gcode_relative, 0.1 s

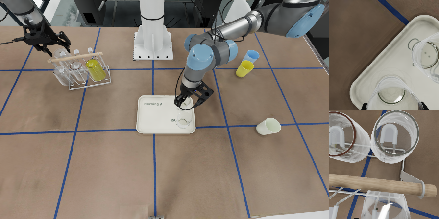R 223 -477 151, 0 0 -100, 28 -96 0, 83. L 478 150 76, 0 -1 -100, 67 -75 0, 72. Camera 807 4 704, -41 7 -91, 6 100 5

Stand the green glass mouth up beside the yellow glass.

T1 G91 G1 X-0.1 Y-0.1 Z-0.9 A0.0 B0.0 C0.0 S82.2
T2 G91 G1 X-0.1 Y0.4 Z-1.0 A0.0 B0.0 C0.0 S31.5
